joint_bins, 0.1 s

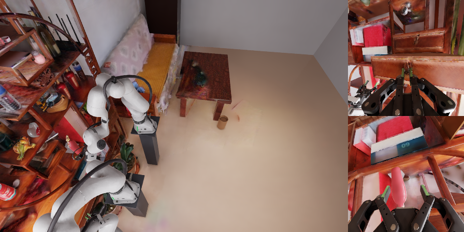R joints 67 14 -8 -137 -89 140 -26, 376 100 253, 76 -3 -65, 18 97 17, 91. L joints 71 60 15 -138 -84 93 21, 205 494 49, 93 -30 -24, 31 95 1, 17. Camera -463 607 1499, 9 -62 -78, -99 -15 0

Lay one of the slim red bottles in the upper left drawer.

128 127 127 123 116 121 130 255 128 128 128 128 128 128 128 0
